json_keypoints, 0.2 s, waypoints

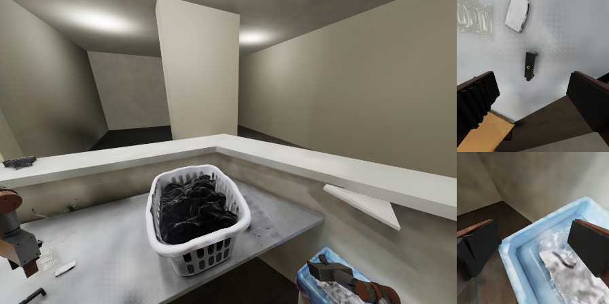R 663 -445 -69, 75 2 -66, 1 -100 -1, 72. L 502 708 165, -8 5 -99, -30 -95 -3, 72. Base. Head 0 21. Camera 136 0 732, 94 0 -35, 0 -100 0
{"right": {"points": [572.9, -447.8, 10.8, 662.2, -399.3, -67.9, 663.6, -491.1, -69.2]}, "left": {"points": [512.2, 701.6, 284.3, 488.3, 664.4, 163.7, 515.7, 751.8, 166.1]}, "base": [0.0, 0.0, 0.000], "head": [0.000, 0.363]}

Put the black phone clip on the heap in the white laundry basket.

{"right": {"points": [572.9, -447.5, 10.7, 662.2, -399.1, -67.9, 663.6, -490.9, -69.2]}, "left": {"points": [512.2, 701.6, 284.3, 488.4, 664.5, 163.6, 515.8, 752.0, 166.1]}, "base": [9.0, -4.1, -0.015]}
